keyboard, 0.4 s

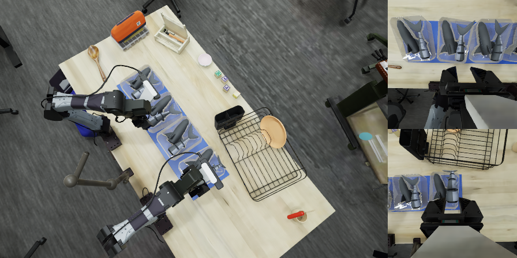R 34 1101 104, 46 83 31, 55 1 -83, 47. L -232 1094 385, 23 96 17, 57 1 -82, 57. Camera 1258, 0 96 29, 100 0 0

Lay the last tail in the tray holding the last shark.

R> a14 f42 s8 k4 e2 j6 x44 L> x1
